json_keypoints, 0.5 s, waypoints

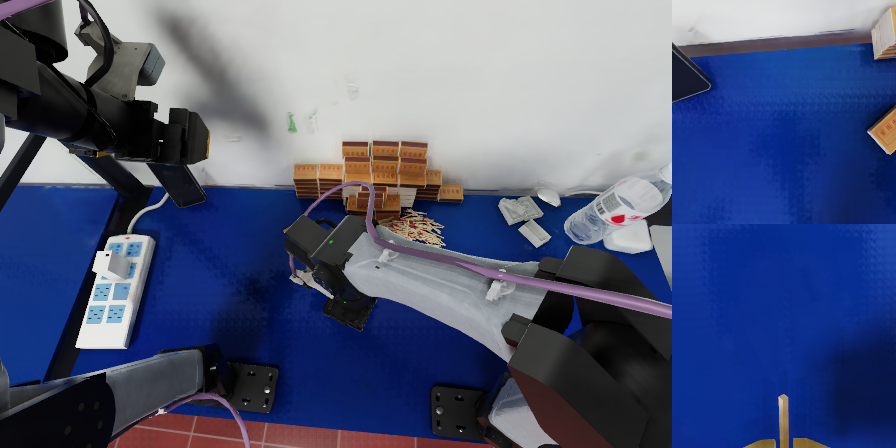R 150 3 33, -3 -5 -100, 93 -38 -1, 1. L 278 270 303, 47 -2 -88, -3 -100 0, 93. Camera 19 -5 628, 44 9 -89, 11 -99 -5
{"right": {"points": [153.8, 8.6, 152.7, 140.2, 6.9, 33.1, 159.4, -0.9, 32.8]}, "left": {"points": [221.4, 271.8, 408.8, 276.1, 213.5, 303.1, 279.0, 326.2, 302.5]}}

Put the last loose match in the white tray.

{"right": {"points": [174.1, 3.0, 164.6, 153.3, 5.2, 46.0, 165.9, -10.4, 45.2]}, "left": {"points": [221.2, 271.7, 408.9, 275.9, 213.2, 303.2, 278.8, 326.2, 302.6]}}
